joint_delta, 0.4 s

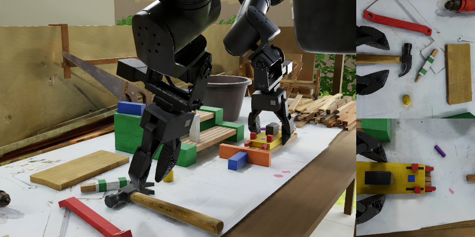R joints -78 -12 123 -105 69 -71 45, 197 -127 9, 0 -26 -97, -100 0 0, 70. L joints -43 100 -97 -129 94 11 29, 228 395 52, 34 -2 -94, -4 -100 0, 49. Camera -233 945 351, 56 -79 -23, -81 -58 0

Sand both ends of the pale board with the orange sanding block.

R500500500500500499501516 L500500500500500500500501
